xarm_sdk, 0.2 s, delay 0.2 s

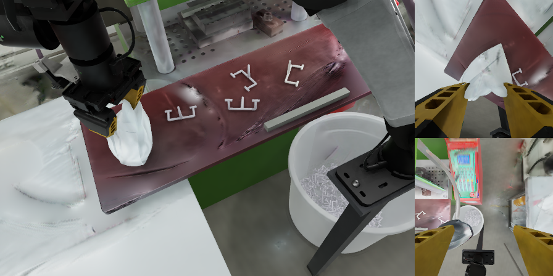R 272 -241 389, 49 2 -87, 1 -100 -1, 94. L 253 573 164, 6 6 -100, 63 -78 -1, 49. Camera -112 535 520, 57 -16 -81, -41 -90 -11
right.set_servo_cartesian([272.3, -241.1, 389.3, -179.2, -29.2, 0.4])
right.set_gripper_position(849)
left.set_servo_cartesian([252.8, 573.3, 164.1, -179.5, -4.9, 38.8])
left.set_gripper_position(439)

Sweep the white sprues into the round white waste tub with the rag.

right.set_servo_cartesian([272.3, -241.1, 389.5, -179.3, -29.3, 0.5])
right.set_gripper_position(850)
left.set_servo_cartesian([249.6, 565.7, 189.1, -173.5, -8.9, 12.5])
left.set_gripper_position(60)
